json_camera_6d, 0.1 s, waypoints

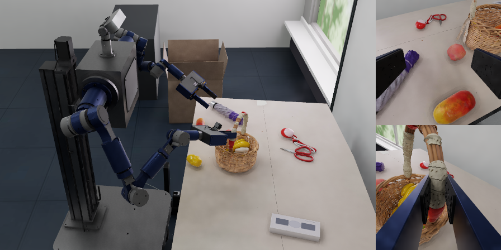R 194 42 1861, 84 0 55, 53 27 -80, 16. L 114 -123 2170, 77 64 -2, -46 53 -71, 86. Camera 1290, 0 -83 -56
{"right": {"position": [0.194, 0.042, 1.861], "rotation": [0.147, -0.963, -0.224, 0.530, 0.268, -0.805], "gripper": 0.016}, "left": {"position": [0.114, -0.123, 2.170], "rotation": [0.441, -0.555, -0.705, -0.465, 0.531, -0.709], "gripper": 0.086}}

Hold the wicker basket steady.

{"right": {"position": [0.181, 0.039, 1.870], "rotation": [0.220, -0.941, -0.257, 0.363, 0.323, -0.874], "gripper": 0.000}, "left": {"position": [0.121, -0.113, 2.125], "rotation": [0.448, -0.447, -0.775, -0.611, 0.479, -0.630], "gripper": 0.086}}
